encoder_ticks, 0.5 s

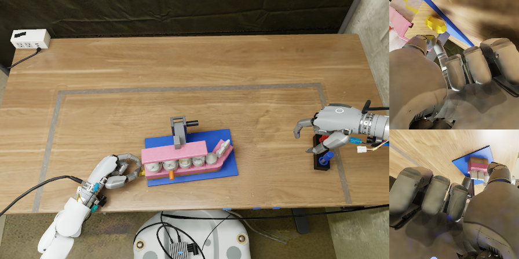R joints -59 -71 7 -80 11 58 56, 426 -330 219, -15 32 -94, -91 -42 0, 37, tips -66 -141 228, -62 -188 229, -31 -146 129, -10 -149 126, 9 -156 117. L joints 68 31 9 -73 7 -45 -9, 437 157 49, 6 -91 -42, 100 7 0, 0, tips -42 162 210, -44 168 214, -20 149 122, 1 151 118, 20 157 110. Camera 107 0 1036, 42 -2 -91, -6 -100 0
1379,1237,2129,1137,2168,2708,2682,37,-66,-141,228,-62,-188,229,-31,-146,129,-10,-149,126,9,-156,117,2820,2401,2147,1220,2127,1533,1950,0,-42,162,210,-44,168,214,-20,149,122,1,151,118,20,157,110

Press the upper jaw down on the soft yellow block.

1379,1237,2129,1137,2168,2708,2682,39,-66,-141,228,-62,-188,229,-31,-146,129,-10,-149,126,9,-156,117,2825,2393,2151,1201,2139,1552,1957,0,-42,162,210,-44,168,214,-20,149,122,1,151,118,20,157,110
